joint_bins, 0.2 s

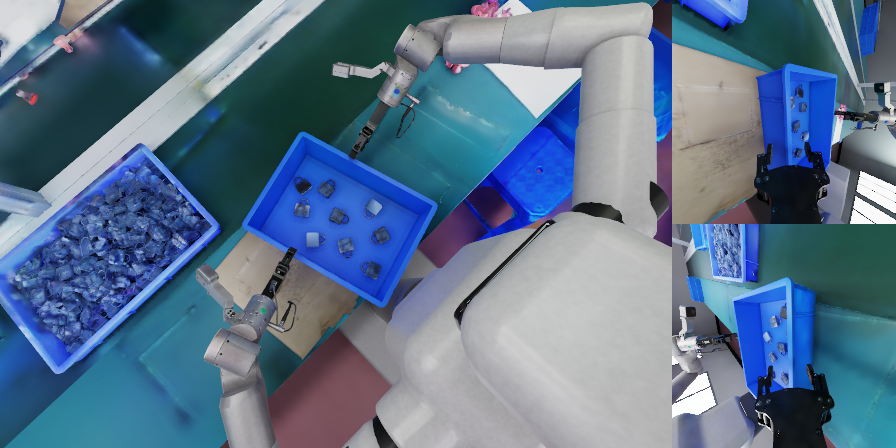R joints 84 56 -110 -82 119 57 21, 401 -163 144, -9 72 -69, 19 -67 -72, 62. L joints 19 55 -3 -124 -139 43 44, 317 161 135, 31 -65 -70, 19 -68 71, 62. Camera 203 108 912, 13 -12 -98, -70 -72 0

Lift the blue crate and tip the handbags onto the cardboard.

123 123 127 127 133 120 121 183 116 120 144 132 136 124 131 181
